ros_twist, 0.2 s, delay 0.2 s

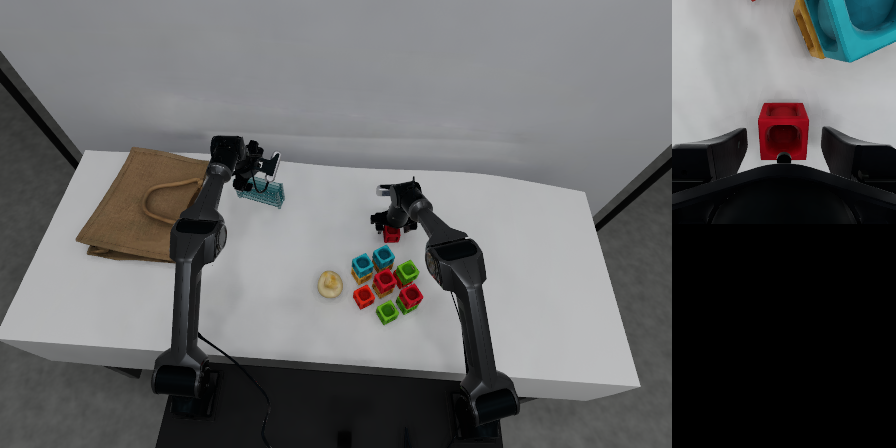R 488 -140 47, 9 2 -100, -12 99 1, 69. L 596 277 129, 38 -8 -92, 90 -21 38, 77. Camera -121 2 1101, 50 2 -86, 7 -100 2

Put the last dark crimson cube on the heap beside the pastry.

right_twist: {linear: {x: -0.001, y: 0.000, z: -0.018}, angular: {x: -0.01, y: 0.01, z: 0.00}}
right_gripper: {position: 0.070}
left_twist: {linear: {x: 0.000, y: 0.000, z: 0.000}, angular: {x: 0.00, y: 0.00, z: 0.00}}
left_gripper: {position: 0.078}
